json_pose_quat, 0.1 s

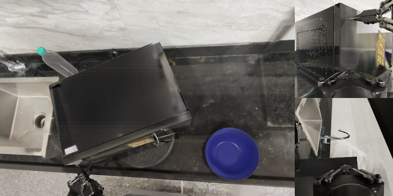R 425 161 212, 75 66 0, 1 -2 100, 0. L 434 167 88, 91 -42 0, -42 -91 1, 0. Camera 476 -193 885, 27 18 -95, 5 -98 -17
{"right": {"position": [0.425, 0.161, 0.212], "rotation": [0.285, 0.297, 0.641, 0.648], "gripper": 0.000}, "left": {"position": [0.434, 0.167, 0.088], "rotation": [0.156, 0.692, -0.149, 0.689], "gripper": 0.000}}

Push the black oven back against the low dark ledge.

{"right": {"position": [0.446, 0.166, 0.209], "rotation": [0.297, 0.300, 0.641, 0.641]}, "left": {"position": [0.439, 0.180, 0.090], "rotation": [0.149, 0.691, -0.146, 0.692]}}
